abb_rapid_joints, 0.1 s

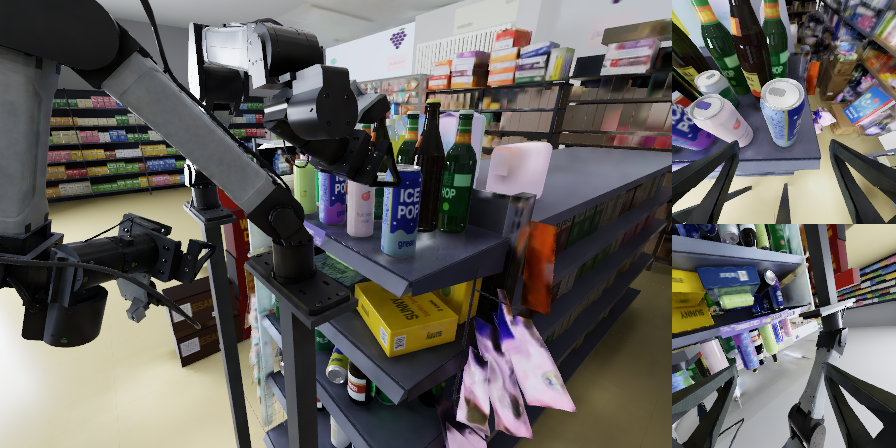R joints 163 131 59 -87 52 -2, -113 -56 276, 78 58 -22, -53 81 25, 94. L joints -90 136 126 -75 -58 -83, 145 -247 392, 85 -4 -52, -6 -100 -2, 96. Camera -206 -600 482, 58 74 -34, 79 -61 0
T_ROB_R: MoveAbsJ [162.7,131.1,58.9,-87.0,52.0,-1.8], vmax, fine, tool0;
T_ROB_R: g_MoveTo 93.6;
T_ROB_L: MoveAbsJ [-89.8,136.4,126.5,-75.0,-58.4,-83.1], vmax, fine, tool0;
T_ROB_L: g_MoveTo 95.9;

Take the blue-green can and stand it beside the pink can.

Stop;
